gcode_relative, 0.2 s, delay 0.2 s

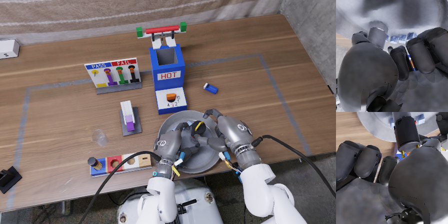R 413 -155 122, 46 56 -69, -78 63 0, 61, tips -18 -132 239, -16 -201 238, 4 -143 136, 26 -145 127, 36 -153 115. L 412 -124 46, 17 -62 -77, 96 27 0, 57, tips -55 138 226, -54 205 227, -16 144 127, 5 147 123, 21 152 116. Camera 171 6 763, 45 -9 -89, -20 -98 0

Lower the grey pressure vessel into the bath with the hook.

T1 G91 G1 X39.1 Y7.9 Z29.9 A-3.6 B-1.3 C3.4 S37.6
T2 G91 G1 X12.0 Y41.7 Z29.0 A-0.3 B-10.4 C-2.4 S40.0
